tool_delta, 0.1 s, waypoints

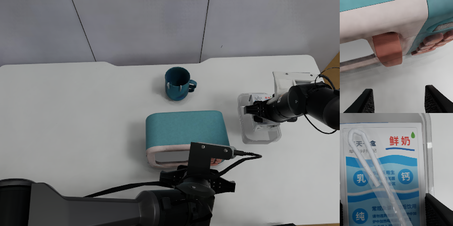R 274 602 339, 0 93 36, 100 0 -1, 60. L 69 608 172, 13 87 48, 98 -5 -18, 43. Camera 720, 0 87 49, 100 0 0

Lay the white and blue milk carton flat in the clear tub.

R492500520499501498490 L508500510506500490494
